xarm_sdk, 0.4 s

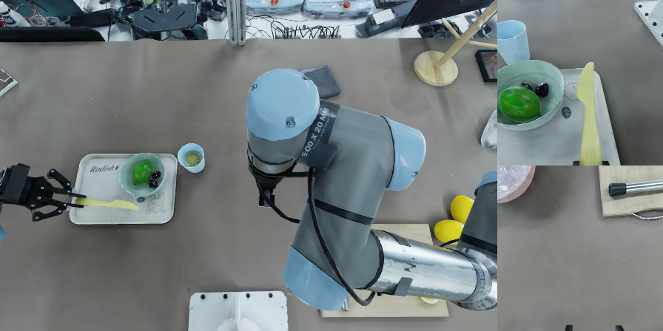R 357 -72 265, 0 0 -100, -99 10 0, 40. L 363 418 101, -6 -67 -74, -100 10 0, 23. Camera 198 -31 823, 34 -1 -94, -2 -100 0
right.set_servo_cartesian([356.7, -72.4, 265.0, -180.0, -0.2, -95.9])
right.set_gripper_position(393)
left.set_servo_cartesian([362.8, 417.7, 100.8, -179.9, -42.1, -95.5])
left.set_gripper_position(219)

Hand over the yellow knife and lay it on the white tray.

right.set_gripper_position(389)
left.set_servo_cartesian([363.0, 416.1, 72.4, -179.8, -42.2, -95.7])
left.set_gripper_position(3)
